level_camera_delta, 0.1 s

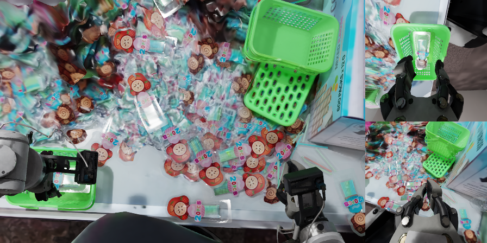R 226 936 107, -21 41 89, 97 0 23, 0. L -286 996 81, 10 99 -4, -1 -4 -100, 51. Camera 1129, 0 98 21, 100 0 0

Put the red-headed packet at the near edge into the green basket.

R500500500 L566498489502500494506
